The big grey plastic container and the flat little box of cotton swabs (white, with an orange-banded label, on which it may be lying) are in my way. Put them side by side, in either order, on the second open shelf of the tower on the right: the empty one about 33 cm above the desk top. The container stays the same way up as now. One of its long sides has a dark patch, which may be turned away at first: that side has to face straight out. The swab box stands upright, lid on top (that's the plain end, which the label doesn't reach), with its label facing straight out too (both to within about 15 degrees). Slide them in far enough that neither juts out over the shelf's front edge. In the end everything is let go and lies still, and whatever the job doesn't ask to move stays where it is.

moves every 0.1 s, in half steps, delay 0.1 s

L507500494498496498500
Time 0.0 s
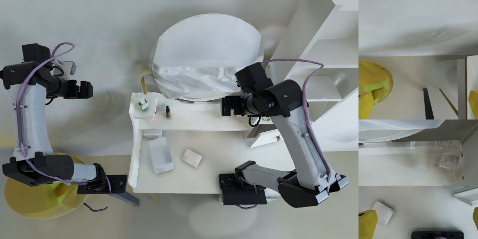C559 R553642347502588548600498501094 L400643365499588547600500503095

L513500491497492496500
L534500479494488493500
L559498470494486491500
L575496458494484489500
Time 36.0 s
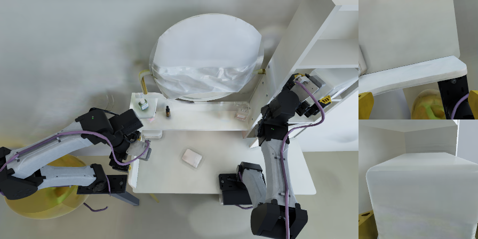C559 R614621354589486543544500410085 L454674314519598495480499402094

R502496498498504498508
R500494500
R500494500
hold
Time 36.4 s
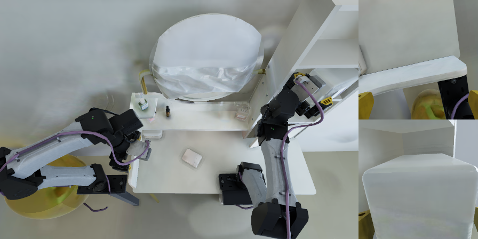C559 R614621353590486542543501410093 L454674314519598495480499402094

R496502509494494501500
R491506516494486501500
R486506519494472501500
R481508518496460501500
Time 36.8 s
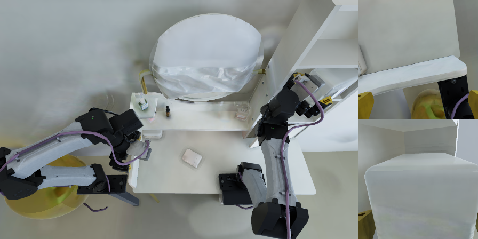C559 R613622355588487546546498411093 L454674314519598495480499402094

R480506512498454502500
R477504507501448504500
R476510511497448505500
R474514513495448505500
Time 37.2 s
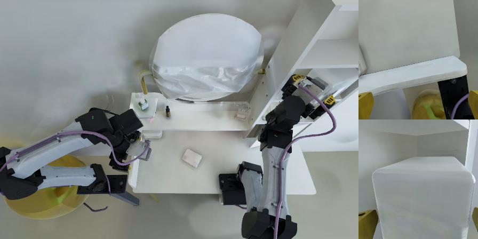C559 R612619353578484560561499421093 L454674314519598495480499402094

R469516517495448505500
R465510509497448507500
R462506504501450506500
R464504501501454506500
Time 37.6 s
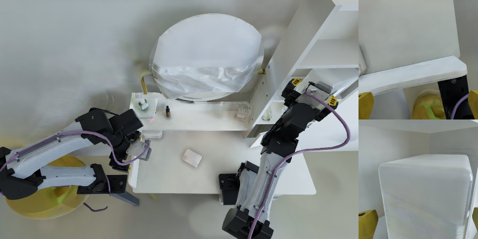C559 R611621352566486573574498433093 L454674314519598495480499402094

R464502501501456504500
R466502503501460504500
R466502505501460504500
R465500509500460502500
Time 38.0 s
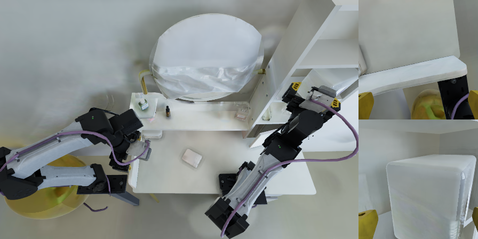C559 R609620350555486582583498444093 L454674314519598495480499402094

R466500513502460502500
R467500517502460502500
R473502520502462502500
R480510522501466504500
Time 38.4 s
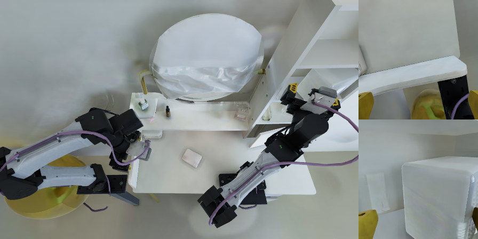C559 R607619351542485589590497457093 L454674314519598495480499402094

R484514522499468504500
R486516521499472504500
R488516521499474504500
R490518520499476506500
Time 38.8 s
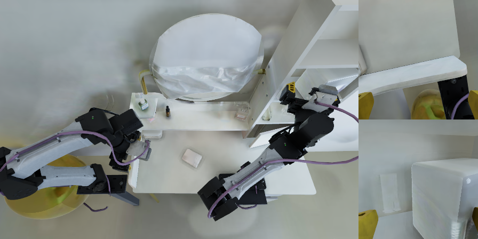C559 R605619354530484594595496469093 L454674314519598495480499402094

R494520520498480509500
R496522519498484509500
R497520515498488509500
R499522515498492509500
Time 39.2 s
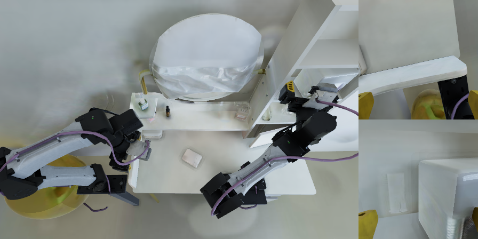C559 R604620356524485596597496476093 L454674314519598495480499402094

R495522515498490509500
R497522513498492509500
R500520508498494509500
R499518506498496509500
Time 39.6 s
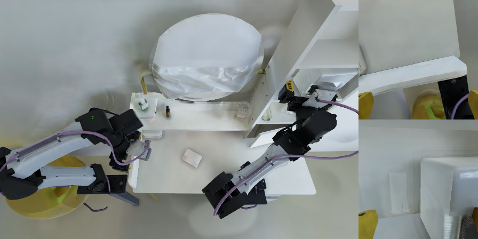C559 R604620358521485597597496478093 L454674314519598495480499402094

R499518504498496509500
R499518504498496509500
R499518504498496509500
R499516504498498509500
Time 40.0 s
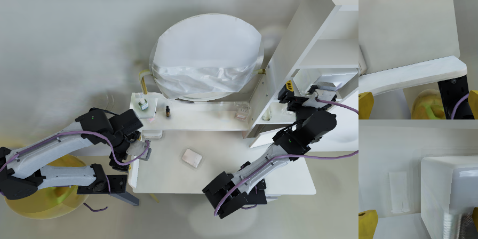C559 R604621358521485597598497479093 L454674314519598495480499402094

R499510504497498507500
R500506502
R502506500
R502506500
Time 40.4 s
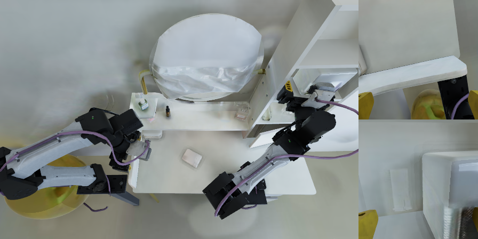C559 R604622359520486597598499480093 L454674314519598495480499402094

R502504500
hold
hold
hold
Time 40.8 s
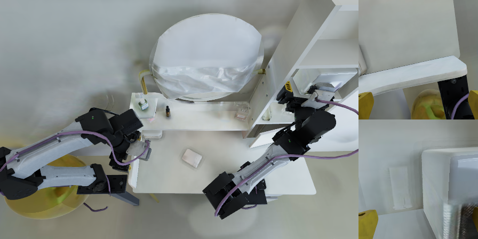C559 R604623359520487597598500480093 L454674314519598495480499402094

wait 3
R499500494 L509504506502500500500
R498504488498500502500 L521506512504500501500
R501514467495508505500 L545516521507504505496
R505522446491516508500 L565522530510508510500
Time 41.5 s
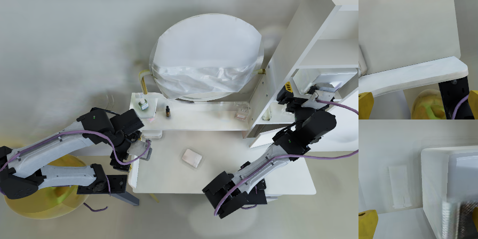C559 R605624357521489597598501479093 L456676315518598495479498402093

R503522446489518508500 L582526534511512512493
R496520460486514509500 L587528535513512512495
R494518473484510509500 L584528534513510512500
R492504473485510505500 L582530530511512514500
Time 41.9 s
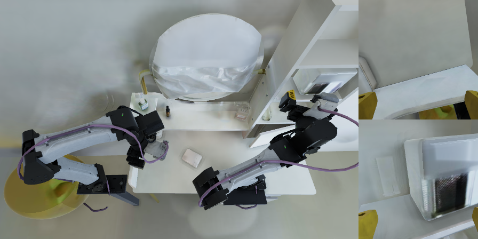C559 R606627350532496595595506469093 L469681319509600496471499404087

R489492467485512499500 L581532528511512514500
R489490467485512497500 L581536526511512514500
R487492478489508496500 L553524520510508510500
R488492480491506496500 L553526518510510510500
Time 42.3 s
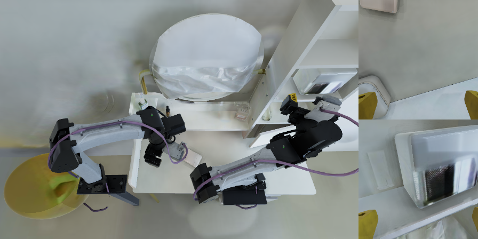C559 R607626344540502592592505460093 L482687322501600498465499406087

R488490480491506496500 L557528519509510513500
R489482478491508494500 L567536519509512516500
R490476480494508491500 L569546519508514519500
R489478484494506491500 L560546516508516519500
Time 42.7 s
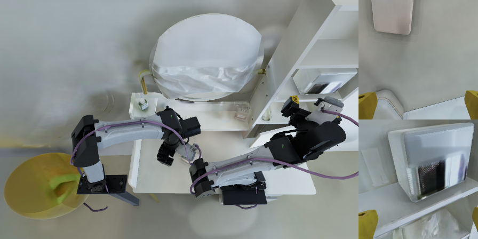C559 R607625341544506590589504456093 L493693325496600502461500408087

R489482488496506491500 L546532513508514517500
R488482492498502490500 L535528511507512515500
R489484496498500490500 L526526509507510515500
R491484496498500490500 L524526507505510515500
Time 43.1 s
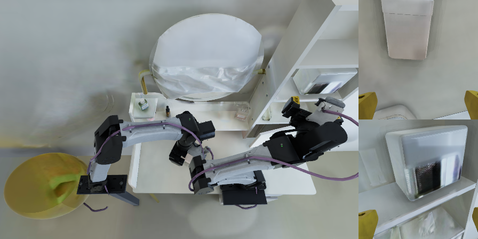C559 R607625340546507588588504453093 L503698326492600504457501410087

R489484498498500490500 L513522503505508513500
R489482498500500490500 L507520503503508514500
R490486500500498492500 L502516502503508514500
R494490499 L507516503502506512500
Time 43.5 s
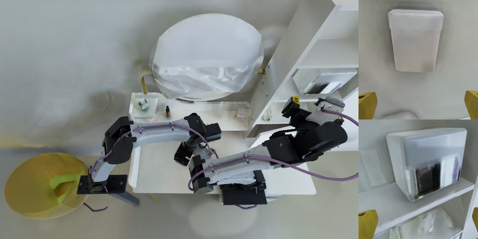C559 R606624340547506588588501453093 L507700327490599506454500411087

R498494500 L504518501502506512500
R500496500 L500516500502506512500
L502514500502506512500
L502514502502506510500
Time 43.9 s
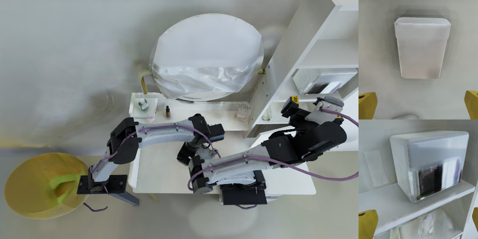C559 R605623340546506589589500454093 L509702328489599507453500412087

L502516500502506510500
L496514499502504510500
L494512499502504510500
L491508498502504510500
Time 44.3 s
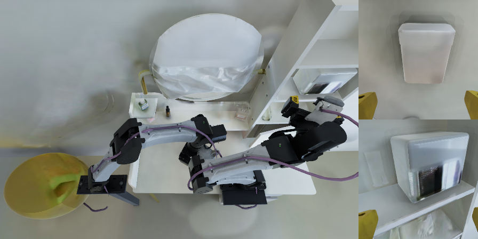C559 R605623340546505589589500454093 L511703328488599507453501412087

L490508500502504508500
L489508498502504508500
L489508498502504508500
L489508498502502508500
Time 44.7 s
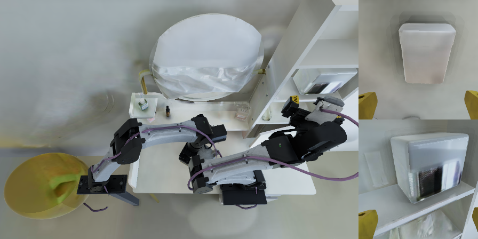C559 R605623340546505589589499454093 L510703328488599508452501412087

L491508498500502508500
L494506499
hold
L502496502
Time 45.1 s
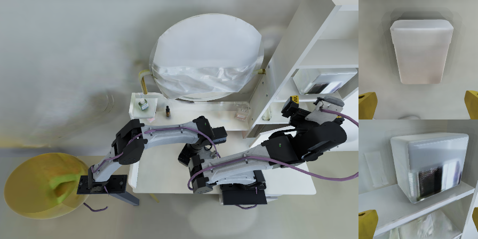C559 R605623340546505589589499454093 L509704328484598508451499413087

L502494502
L502496502
hold
hold
